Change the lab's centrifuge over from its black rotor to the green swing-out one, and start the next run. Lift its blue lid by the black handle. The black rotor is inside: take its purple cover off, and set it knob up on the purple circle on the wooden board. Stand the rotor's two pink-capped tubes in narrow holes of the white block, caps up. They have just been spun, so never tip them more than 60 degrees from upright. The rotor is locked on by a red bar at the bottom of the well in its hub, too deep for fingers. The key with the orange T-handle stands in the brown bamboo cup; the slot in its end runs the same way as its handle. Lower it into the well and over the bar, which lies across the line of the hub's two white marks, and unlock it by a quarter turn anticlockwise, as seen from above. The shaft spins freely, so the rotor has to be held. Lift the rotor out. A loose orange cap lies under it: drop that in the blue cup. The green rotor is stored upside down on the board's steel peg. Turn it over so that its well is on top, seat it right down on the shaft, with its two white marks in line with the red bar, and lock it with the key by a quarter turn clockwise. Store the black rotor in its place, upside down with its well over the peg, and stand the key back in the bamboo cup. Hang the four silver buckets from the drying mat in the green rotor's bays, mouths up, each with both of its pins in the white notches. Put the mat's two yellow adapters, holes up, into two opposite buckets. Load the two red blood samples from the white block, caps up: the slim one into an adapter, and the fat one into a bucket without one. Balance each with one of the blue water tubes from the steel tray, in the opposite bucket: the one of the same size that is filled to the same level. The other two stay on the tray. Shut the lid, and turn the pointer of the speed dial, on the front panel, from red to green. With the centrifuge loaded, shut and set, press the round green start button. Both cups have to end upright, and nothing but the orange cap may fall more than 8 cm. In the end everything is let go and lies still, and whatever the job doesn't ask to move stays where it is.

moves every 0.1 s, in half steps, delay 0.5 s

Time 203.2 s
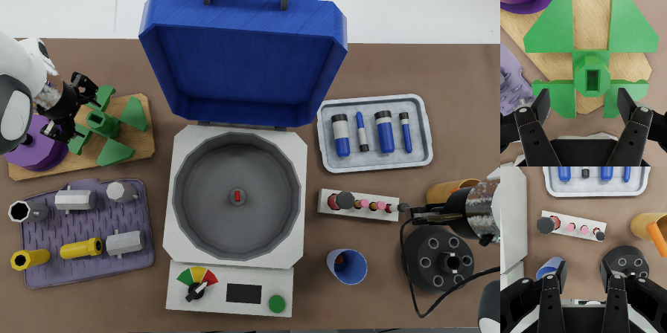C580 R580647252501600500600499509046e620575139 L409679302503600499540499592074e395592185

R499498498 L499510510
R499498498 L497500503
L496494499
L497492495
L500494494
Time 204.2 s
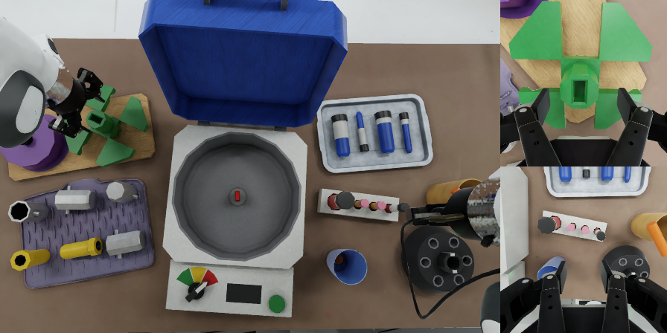C580 R580647251500600501600500509046e620576138 L409683307500600500538500593074e395595189

L500496492
L500498492
L500500492
L500502492
L500502494
L499502496
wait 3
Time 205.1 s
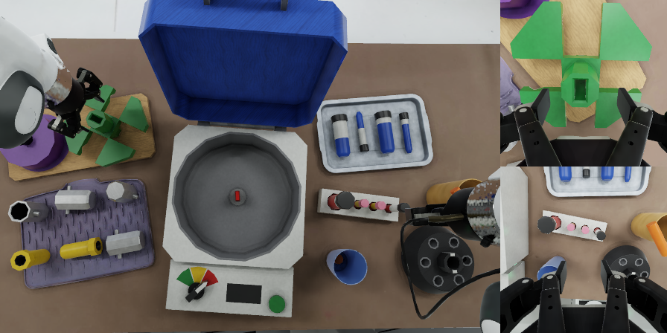C580 R580647251500600500600500509046e620576138 L409682306500600500538500592074e395595188

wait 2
L498502499
L498512499500502500500
L499520498
L501526498
L501528502
L501526504
L500526506
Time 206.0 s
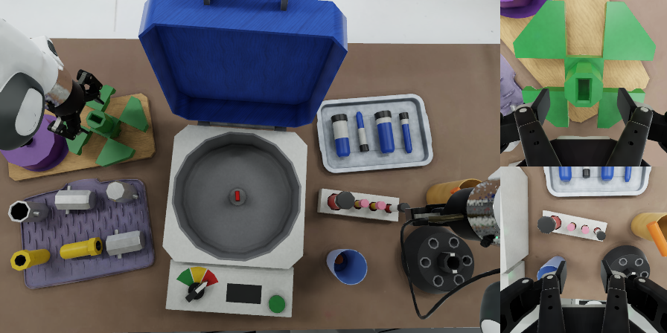C580 R580647251500600500600500509046e620576138 L409683305500600499538501593074e395594188

L498524508
L497526510
L497522510
L497518512
L499514512
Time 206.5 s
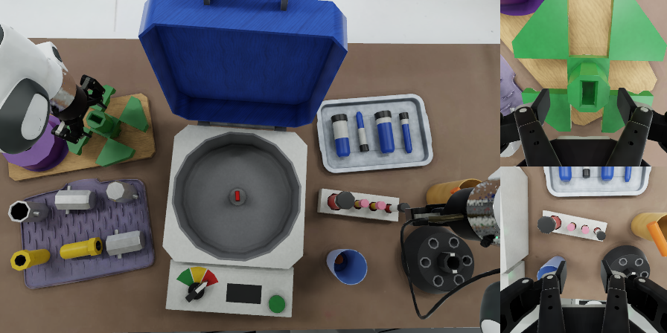C580 R580647251500600500600500509046e620576138 L409687304500600498538501592074e395594188

L498510514
L498508514
L498508514
L499508512
L499508510
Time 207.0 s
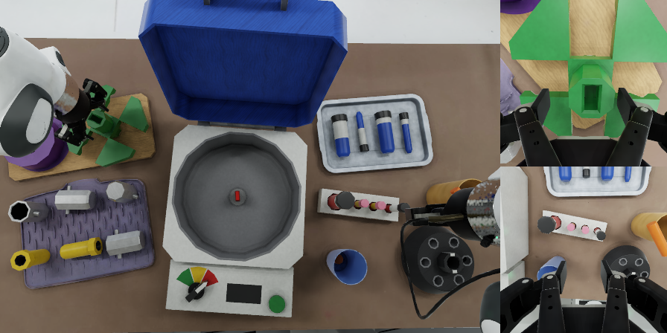C580 R580647251500600500600500509046e620576138 L409689303500600498538501592074e395594188

L500508508
L502506507
L502504507
L503500505
L503496505
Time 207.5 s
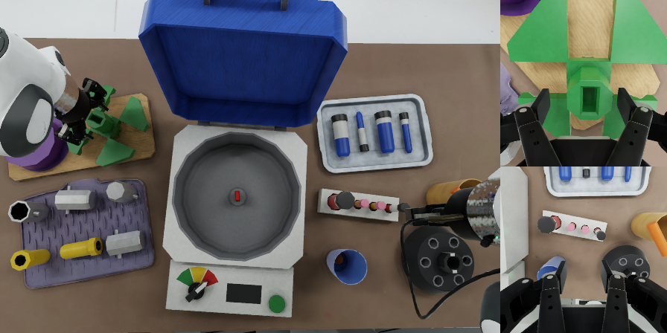C580 R580647251500600500600500509046e620576138 L409690304500600500538500592074e395595188

L501496504
L501496504
hold
hold
hold
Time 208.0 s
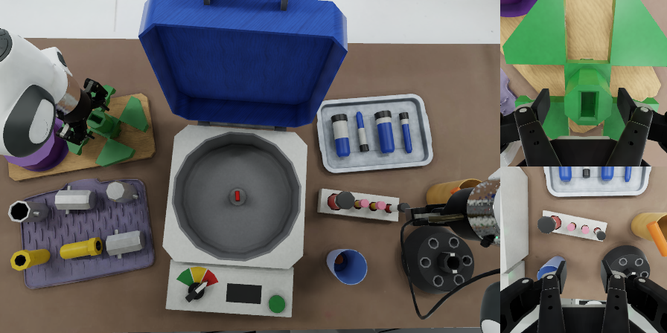C580 R580647251500600500600500509046e620576138 L409691305500600500539500592074e395595189

hold
L499500496
L499498496
L499498496
L501498496
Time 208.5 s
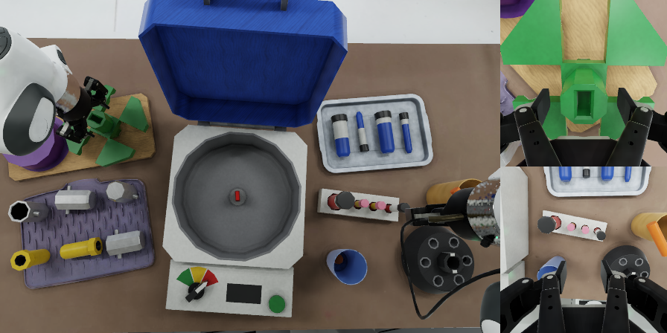C580 R580647251500600500600500509046e620576138 L409690305500600500539500592074e395595189

hold
L501498498500502500460
L501500498500502500460
L501500498500500500460
L501500498500500500460
L501500498500500500460
L501500498500500500460
L501500498500500500460
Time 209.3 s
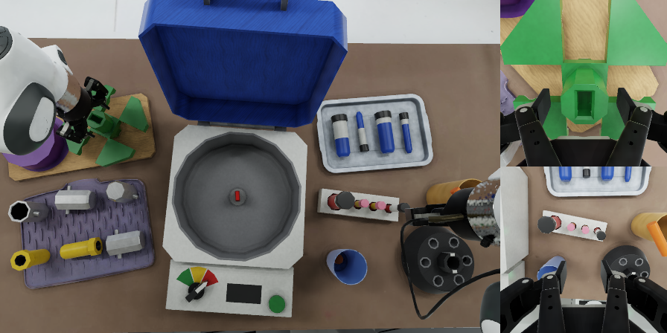C580 R580647251500600500600500509046e620576138 L409690305500600500539500592058e395595189

hold
hold
hold
hold
hold
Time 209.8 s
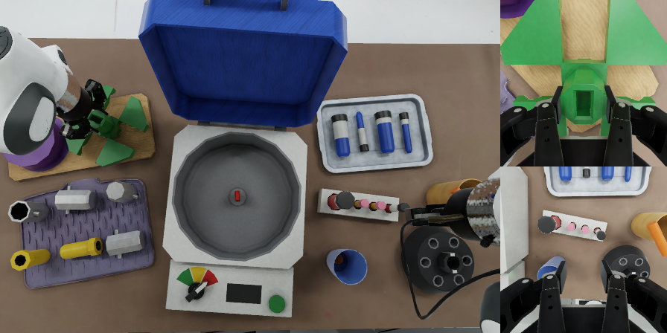C580 R580647251500600500600500509046e621576138 L409690305500600500540500592045e395595189

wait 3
R496492499499500504500 L499494498
R494484498499500510500 L499490498
R480468497498500522500 L499472498
R470452496497500534500 L501454498
R456442495497498545528 L501426498501502498490
R446436494497496551528 L502402499501504496490
R436442493496494553527 L508388492503512490490
R427450493498494555515 L517382484505518483490
R421460494498494555500 L528390472507528473490
R416466497500494556500 L534400464509534467490
R412476496502494556500 L541412455510536463490
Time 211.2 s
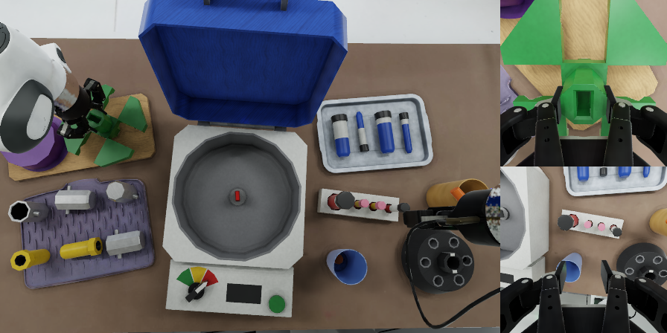C580 R573640249479598498598521505059e624576137 L409686305499600499540501591045e395595188

R413482494502496556500 L546422444510536463490
R411486491504498557500 L552430435512536462490
R414486490504498557500 L556432430514536462490
R414486488503498559500 L559434426518536461490
R416486488503500559500 L559434426520534462490
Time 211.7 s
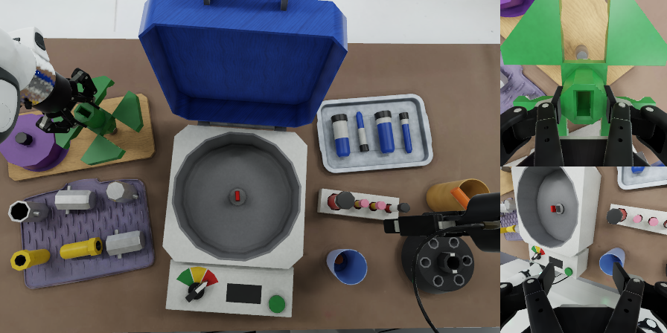C580 R556631246444583493583556504074e630578136 L413669302514599500558491581045e395590182

R418488491503500559500 L559434425522530462490
R417488493503502559500 L559436426522528462490
R419488493504502557500 L559438426524526463490
R419490495504502557500 L559438426524524463490
R420490496504504557500 L561440427524520463490
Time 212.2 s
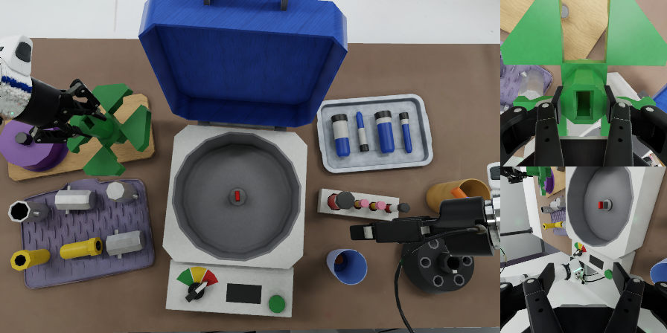C580 R540629243421561491561579502074e636580138 L423661292535594500571473565045e395585173

R422490498504504555500 L561440427525518461490
R421490500505506553500 L561440427525516461490
R420490504506506549500 L558440428527514462490
R450490510505506535500 L556440430527512462490
R477492517508508519500 L555438432527510462490
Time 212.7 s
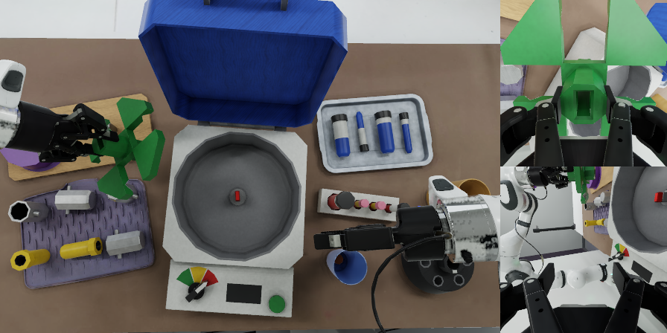C580 R522627239405528489528596499074e642584146 L434653281556583502573450546045e399580161

R502490523510508509500 L557438432525506461490
R515484529511510507500 L561438433525504461490
R517484529511510505500 L563438434523502459490
R517486529511510505500 L565438434523502459490
R514490524509508504500 L565438434523500459490
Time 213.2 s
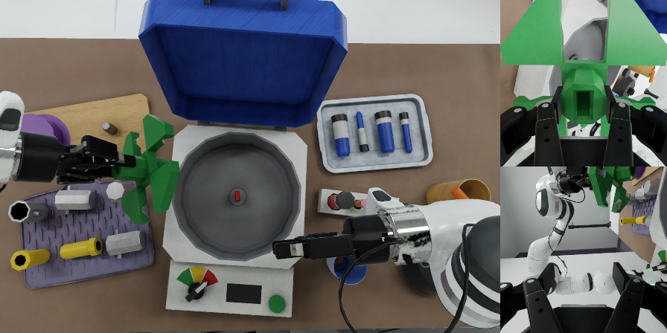C580 R507628235401502487503600495074e644587157 L447646268574568502564429528045e404577150

R510492517508506502500 L564438436521498458490
R506496510 L566438439519498458490
R501498504 L566438439519496458490
L565438443518494457490
R496502499 L564440445515494458490
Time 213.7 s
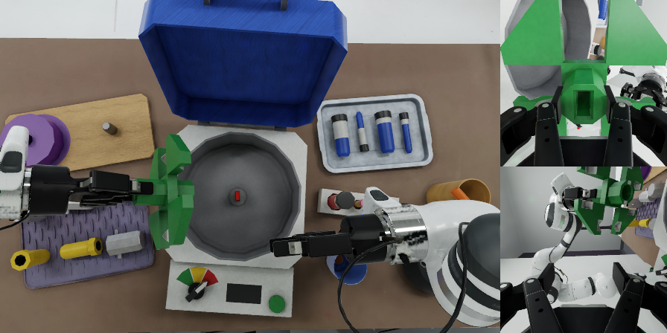C580 R508626238400500490500600498074e645588159 L460639256589546504545412514045e408576138

R496502499 L563442450513494460490
R496502499 L554444458512492464490
L546448467511492468490
L537452477507492473490
L529456483506492477490
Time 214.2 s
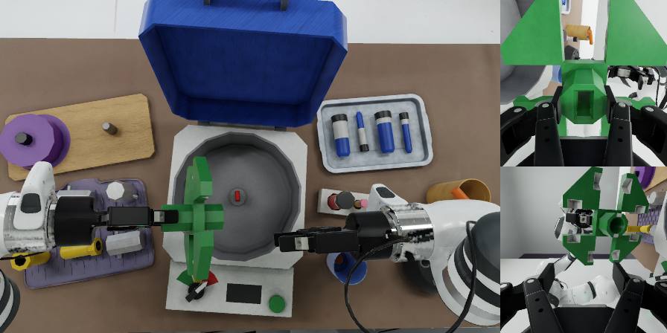C580 R509626239400499492499600500074e646589159 L473635246596526505526404506045e410577131

R499504502 L523456490506492479490
R499504502 L520458493505492481490
R498504501 L518460494505492483490
R498504499 L511462497505492487490
R498504499 L511462497505494487490
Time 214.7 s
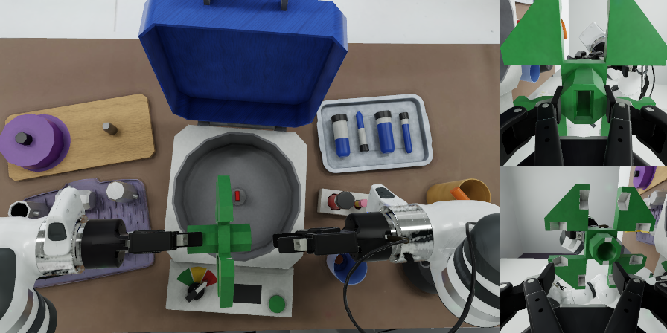C580 R509625239400500491500600500074e646589159 L483631239599511505511401503045e410577126

R498504499 L513462499504492486490
R498504499 L513462499504492486490
R498504501 L511464499503492488490
R499504502 L504466501503492490490
R499506502 L499466504504492491490
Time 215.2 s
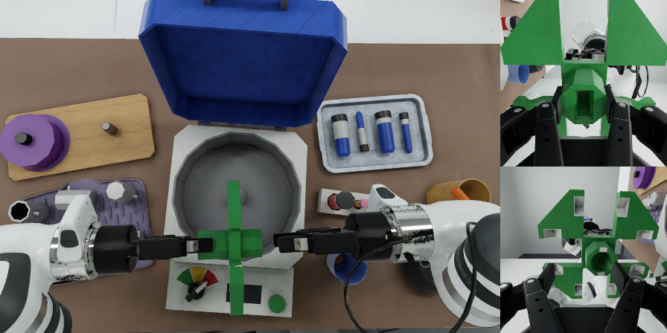C580 R509625239400500492499600500074e646589159 L487630238600506505506400502045e410577126

R499504502 L497466505504492491490
L497466505504492491490
L497466505503492490490
L497470503502494494490
L498480499
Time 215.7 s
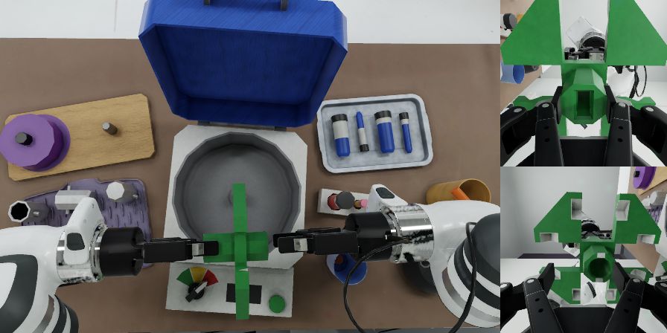C580 R509626239400500492500600501074e646588159 L489630237600504505504400502045e410577125

L499488498
L498496499
hold
hold
L499500504
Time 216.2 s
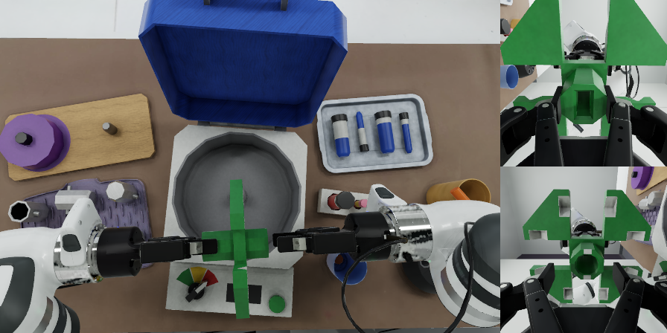C580 R509626239400501492501600500074e646588159 L489626238600500508500400500045e410577124

L499500504
L499500504
L499500504
hold
hold
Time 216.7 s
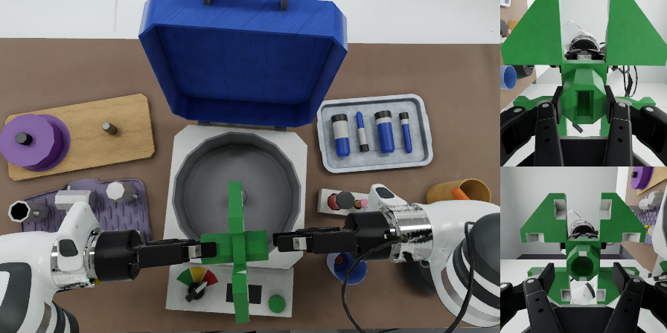C580 R509626239400500492500600500074e646588159 L489626237600500509500400500045e411578122

hold
hold
R499500498
R497500497
R487500495
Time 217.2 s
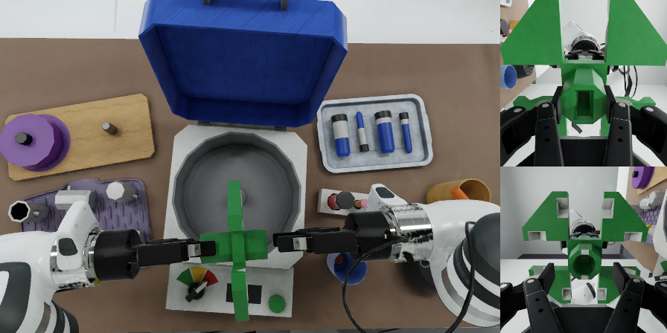C580 R508626239400500491500600500074e645588159 L488626237600500509500400500045e411578122

R479498494
R472500495
R468504496
R468504498
R468504502
R470504504505502497500
R472504505505504497500
R474504505505504497500
R480504505506504500500
R486504507506502500500
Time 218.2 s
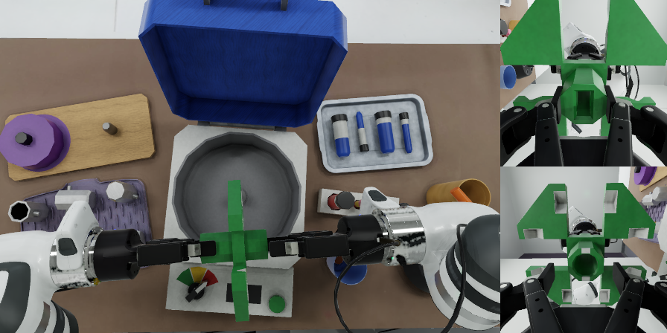C580 R505625237400500490500600498074e644587159 L488626237600500509500400500045e411578122

R490504508506502500500
R492504506506502500500
R492506506506502500500
R493506504506502502500
R495506505
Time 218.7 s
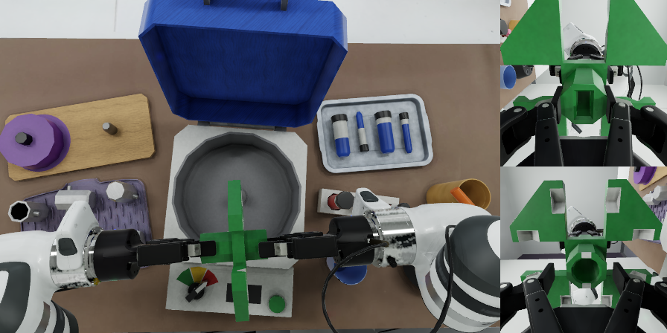C580 R502625237400501491501600498074e642586160 L488626237600500509500400500045e411578122

R497504505
R499502504
hold
hold
R502496499
R502496499500500500460
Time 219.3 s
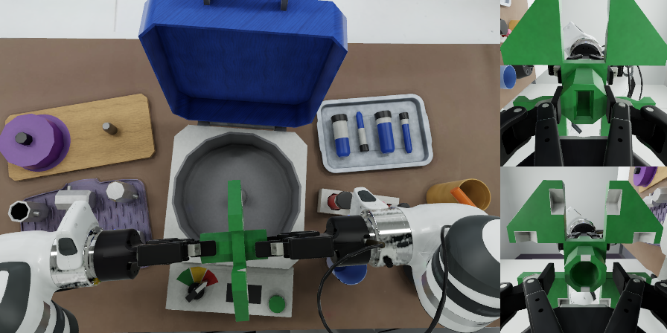C580 R500626237400501491501600501074e641586161 L488626237600500509500400501045e411578122

R502498499500500500460
R502498499500500500460
R502498499500500500460
R503498497498500499460
R501498496498500499460
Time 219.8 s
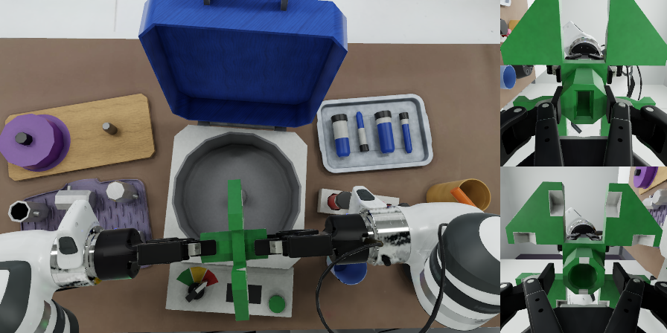C580 R500626238400501492501600501073e641586162 L488626238600500509500400501045e411578123

R503498497498500499460
R503498497
R503498497
R503498497
R503498497
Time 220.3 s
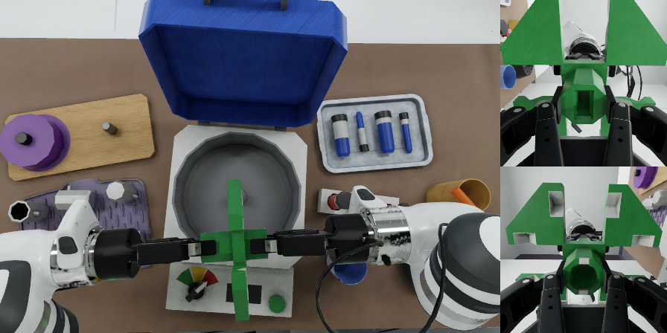C580 R500626238400501492501600501045e641586162 L488626238600500509500400501045e411578123

R503498497
hold
hold
hold
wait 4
L500502500502498501522
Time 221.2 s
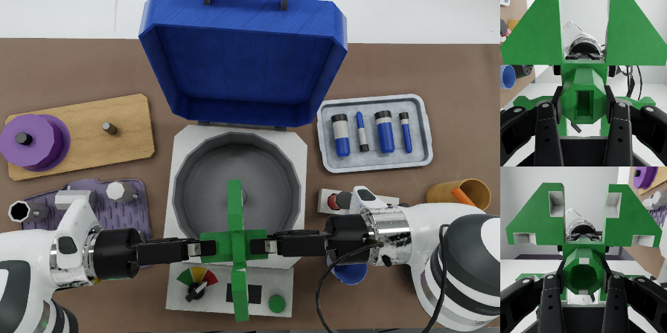C580 R500626238400501492501600501045e641586161 L488625238600500508500400501045e411578123

L500502500502498501522
L500502500502498501522
R501496498 L500502500502498501516
R498488499
R498484501505498503490
R498482501505498503490
R498482501505498505490
R498484501
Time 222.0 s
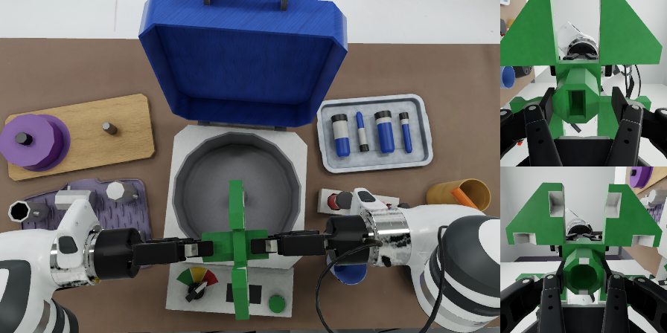C580 R501628238400503493503600499045e641586161 L489625238600500508500400501067e411578123

R498490501
R498496501
hold
R504502501 L493502496
R510502503 L485500496
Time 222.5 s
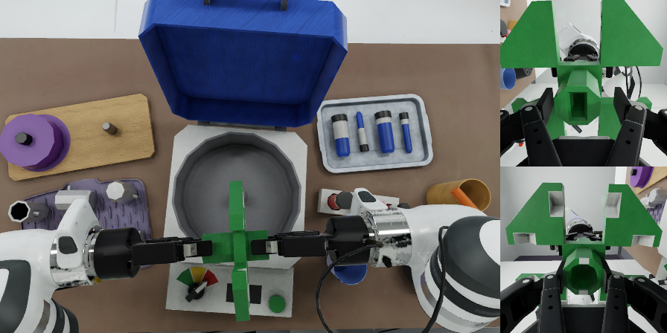C580 R501626238400502492502600500045e641586161 L488626238600500509500400500067e411578123

R530504506501500496490 L464498495
R546504508500500494490 L444496493499500502500
R560508514500500484490 L423496488499502510500
R568512516498502475490 L410496482500504516500
R553522520498502460490 L406494481497504528500
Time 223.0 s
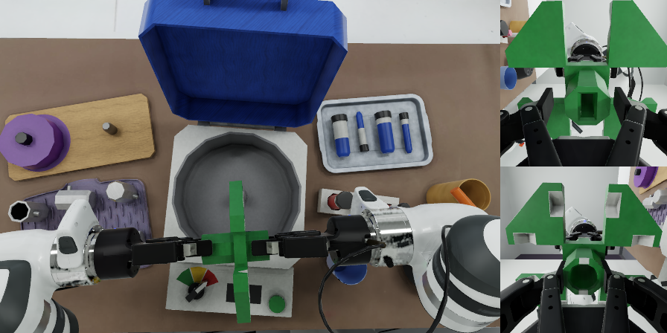C580 R501625238400501492501600501045e642587161 L488626238600500509500400500067e411578123

R535530526498502452490 L408492480492502537500
R508542531498502444490 L411490483492502547500
R487558540497504439490 L413488483491500551500
R471576548499504434490 L414490488490500553500
R459590553498506429490 L413494492490498553500
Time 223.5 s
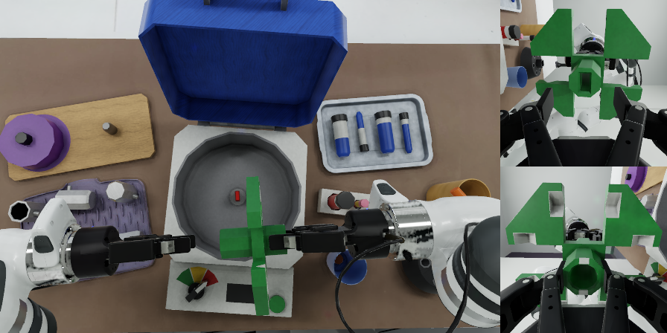C580 R510627240401511491511599506045e643586157 L476628238599507509507400499067e410578121

R454596556499506425490 L411498493490498553500
R454598558499506425490 L410500495490498553500
R456598557499506425490 L410502495488498553500
R458596557498508427490 L410502495488498553500
R462596556500508428490 L410504495488498553500
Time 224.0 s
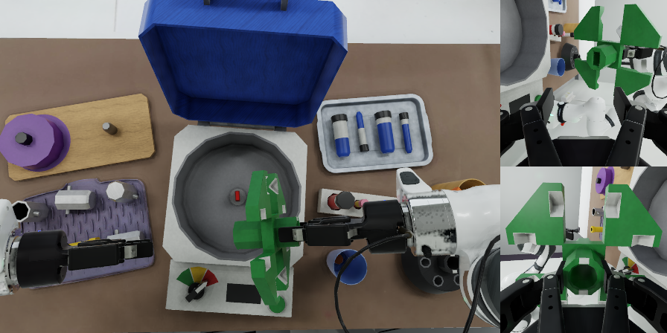C580 R511630244409541491541591511045e634582153 L459629237591541509541409501067e413580115

R464596557500510428490 L410506495488498555500
R465596555500510430490 L410510495488498555500
R467598555502510430490 L412512496488498555500
R467602553502508428490 L412516496488496555500
R469604554502508428490 L412518497488496555500
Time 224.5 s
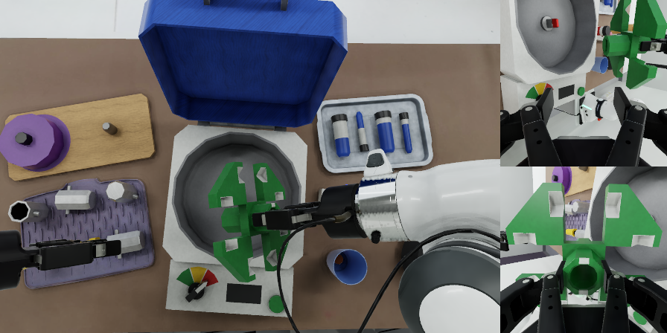C580 R504639249428569493568572514045e615577154 L445630237574567508567425503067e415580114

R472608553502508428490 L412524497488494555500
R474612551504510429490 L413526500488494555500
R479616548505510433490 L419536501490494553500
R486614544504510439490 L426538505491494549500
R494600540503510451490 L443532506494494540500
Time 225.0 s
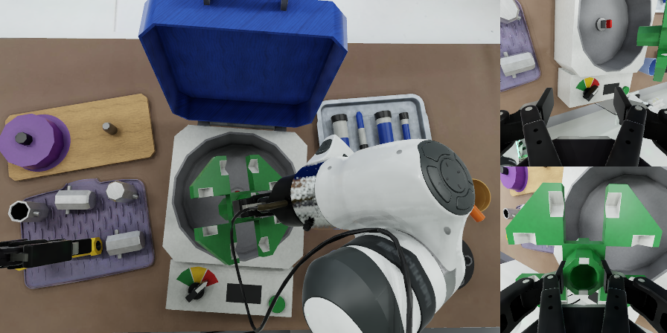C580 R498649254460591496590540517045e590578157 L428634236544590505590456505067e418581115

R503588536501510463490 L453532504494494531500
R508576531501510473490 L458534503495494528500
R514570524498510477490 L460536502496492524500
R515566521497510481490 L464534503496492522500
R514564518497510481490 L467530502497492520500
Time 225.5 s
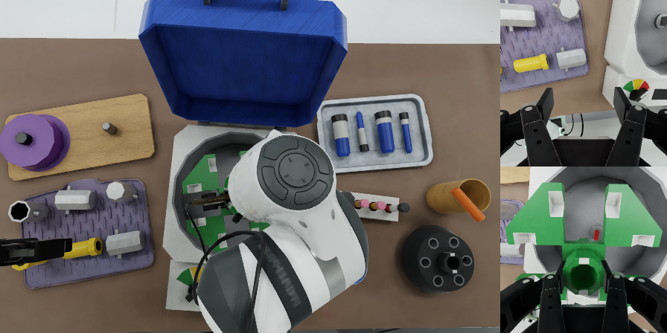C580 R492659258488599499598512518045e571584160 L417640236516599502599484505067e421581116

R512564518499510481490 L469524500497494518500
R512570518499510481490 L473516499496494514500
R512574518498510483490 L477510500497494510500
R512578518498508483490 L479504501498492508500
R512574518498508483490 L479504501498492506500
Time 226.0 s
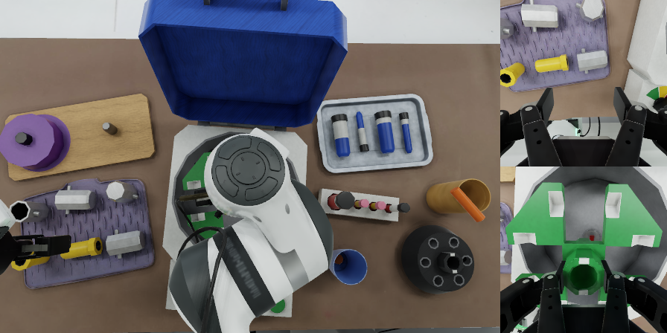C580 R492662259492600500598508518045e566587161 L414645237506600501600494506067e423581117

R512570518498508485490 L479504501498492506500
R512566518500508485490 L479504501498494506500
R511562520500510485490 L484502500498494506500
R511560520499510487490 L489502501
R511560520499510487490
